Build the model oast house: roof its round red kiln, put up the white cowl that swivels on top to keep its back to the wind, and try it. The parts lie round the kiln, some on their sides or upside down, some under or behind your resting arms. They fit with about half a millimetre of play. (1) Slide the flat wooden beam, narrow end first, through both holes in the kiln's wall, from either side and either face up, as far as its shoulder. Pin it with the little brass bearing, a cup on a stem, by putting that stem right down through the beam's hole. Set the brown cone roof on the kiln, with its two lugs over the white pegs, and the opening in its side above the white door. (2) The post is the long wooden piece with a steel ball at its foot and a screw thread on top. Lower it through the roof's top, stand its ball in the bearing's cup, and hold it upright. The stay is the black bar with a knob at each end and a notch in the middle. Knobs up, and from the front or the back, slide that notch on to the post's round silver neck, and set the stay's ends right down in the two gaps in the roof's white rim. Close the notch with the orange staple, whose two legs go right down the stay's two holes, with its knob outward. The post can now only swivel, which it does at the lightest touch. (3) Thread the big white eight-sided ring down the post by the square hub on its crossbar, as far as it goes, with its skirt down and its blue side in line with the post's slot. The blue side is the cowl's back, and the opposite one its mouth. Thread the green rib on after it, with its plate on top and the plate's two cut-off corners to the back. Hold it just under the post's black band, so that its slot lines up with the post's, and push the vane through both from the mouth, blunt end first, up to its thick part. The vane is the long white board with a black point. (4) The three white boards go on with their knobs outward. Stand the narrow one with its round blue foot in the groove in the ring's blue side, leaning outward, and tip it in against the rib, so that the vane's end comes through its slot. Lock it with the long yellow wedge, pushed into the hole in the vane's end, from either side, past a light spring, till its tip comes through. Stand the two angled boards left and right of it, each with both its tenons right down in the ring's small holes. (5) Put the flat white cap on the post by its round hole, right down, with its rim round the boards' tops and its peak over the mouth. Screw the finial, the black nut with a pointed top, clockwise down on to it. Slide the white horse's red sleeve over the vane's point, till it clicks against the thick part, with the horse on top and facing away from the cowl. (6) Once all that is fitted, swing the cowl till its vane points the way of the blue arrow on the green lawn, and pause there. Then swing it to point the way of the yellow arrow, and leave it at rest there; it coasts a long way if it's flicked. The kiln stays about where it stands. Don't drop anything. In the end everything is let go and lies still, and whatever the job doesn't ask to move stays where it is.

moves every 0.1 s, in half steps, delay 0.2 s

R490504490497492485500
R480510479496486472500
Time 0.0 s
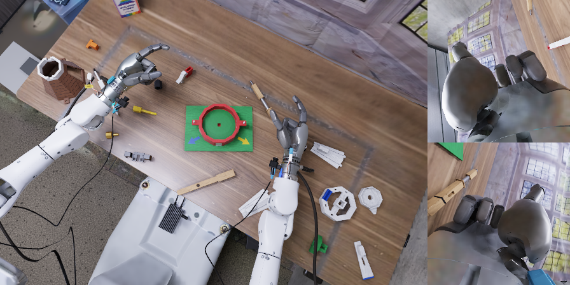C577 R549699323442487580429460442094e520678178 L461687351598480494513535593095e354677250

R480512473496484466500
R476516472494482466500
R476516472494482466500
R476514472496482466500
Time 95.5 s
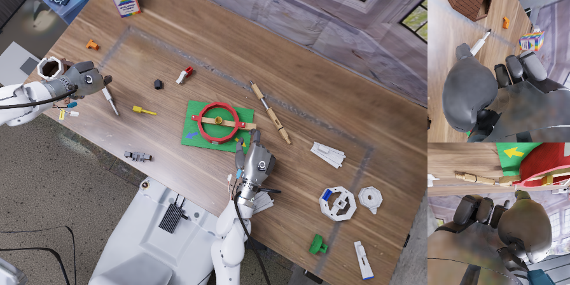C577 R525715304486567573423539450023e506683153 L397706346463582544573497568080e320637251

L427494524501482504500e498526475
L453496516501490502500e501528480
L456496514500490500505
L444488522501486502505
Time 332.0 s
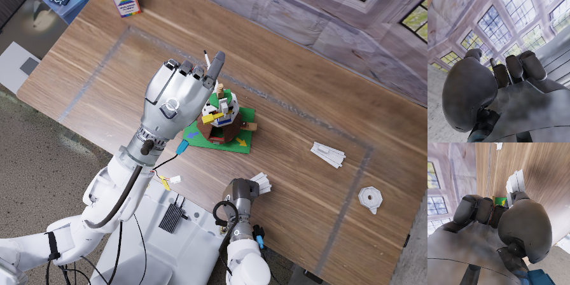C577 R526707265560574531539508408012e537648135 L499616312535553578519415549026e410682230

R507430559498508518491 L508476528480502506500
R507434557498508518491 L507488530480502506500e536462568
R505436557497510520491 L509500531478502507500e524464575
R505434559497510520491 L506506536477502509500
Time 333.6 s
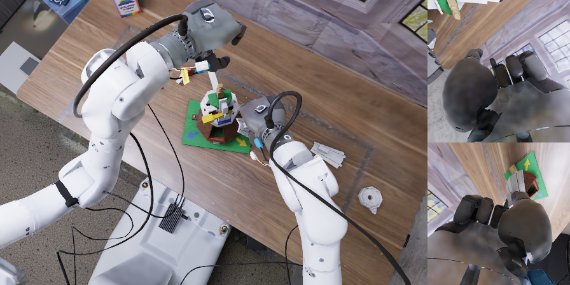C577 R521669303505599508508508401012e546650186 L507638333522595524539469587025e423663264

R503474550495510521491 L507568530475502509500e479480546
R497478549495510521491 L502568537479500512500
R499482549495510523491e499476541 L508568528477502509500
R499486549495510523491e499472539 L507566530477502509500
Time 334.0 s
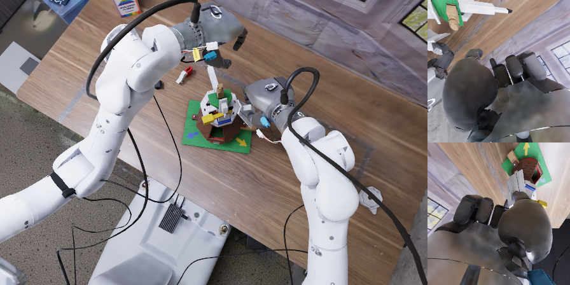C577 R521664312490599505501505400012e546647194 L509651337517598507543486589025e422660269

R507492530497506512491 L503540521487500505500e487480530
R501500531497506514491 L506538520487502505500e484480533
R499506541495508519491 L504554526484502509500
R498510545495508521491 L504564528480502508500
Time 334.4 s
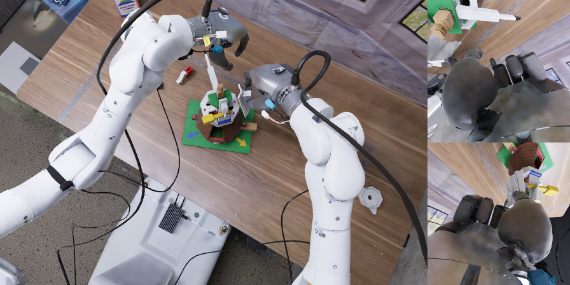C577 R520663319478597502496502400012e545644201 L511662341514599494545499589025e421656274

R501506529497506514491 L503542521487500505500
R501506515498504508491e503490507 L502532517491500504500
R498506508499504506491e505492497 L506528512491502502500e493480521
R503510503 L502532511491502504500e491480522
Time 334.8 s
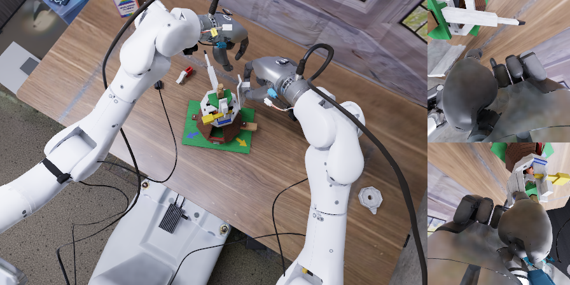C577 R518665325467594501493498400012e543644205 L512672345509598484546510588025e421652277

R502508500500502502491 L496528516495500505500
R502506500 L500520510495500503500
R502506500500502502491 L501514506
R501504502 L501512506498500501500
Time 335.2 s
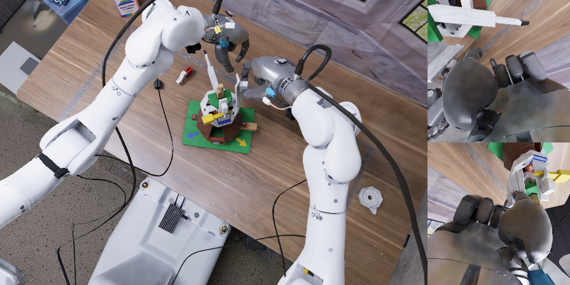C577 R518667325465594500492497400012e543644205 L513678347508597478546516587025e420649280

R501504502500502502491 L503512505496500501500
R500504502 L503512505
R500504502499502504491 L503510505496500501500e494484515
L501504504e492486515
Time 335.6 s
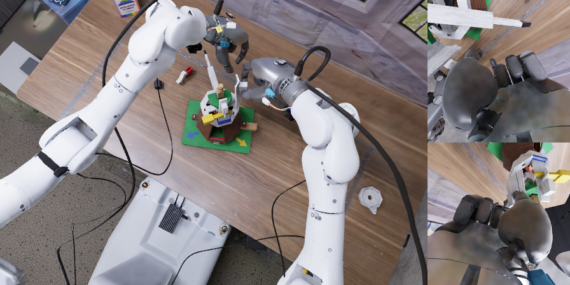C577 R518668325464593500491497400012e543644205 L513681348507597476546519587025e420648281

L494500509
R504500501 L499498504
R504500501
R504500501
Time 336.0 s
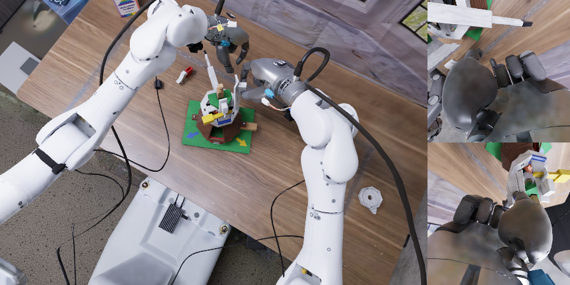C577 R517668325463593500490496401012e543645205 L513682348506596474546520586025e420646282

R504498501
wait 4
R495502495
R490504490
R489506485499500498491
R494504490
R494504490
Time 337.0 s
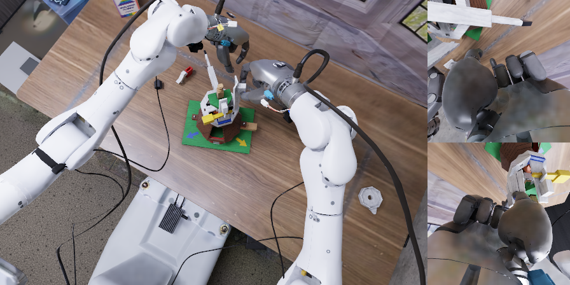C577 R516669324463593500490496401012e543646204 L513682348506596474546520586025e420646282

R494506488
R491508486
R493506488
R495502495
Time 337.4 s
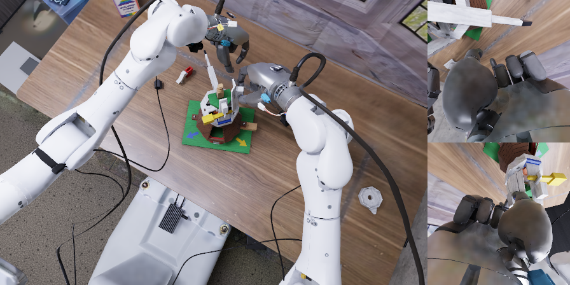C577 R515669322464593500490496401012e543646202 L513682348506596474546520586025e420646282

R500500498
hold
hold
hold
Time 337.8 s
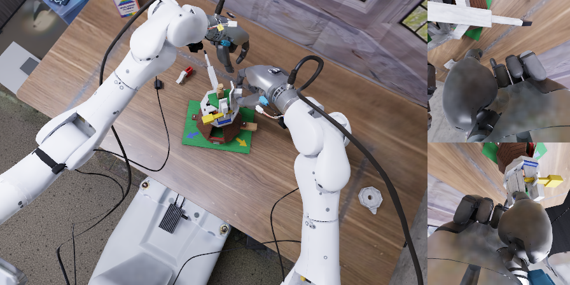C577 R515670321464593500490496401012e544647201 L513682348506596474546520586025e420646282

hold
R500504500
R500506498500502500491
R500506498
R500506500
R500508500
R500512500
R500512500
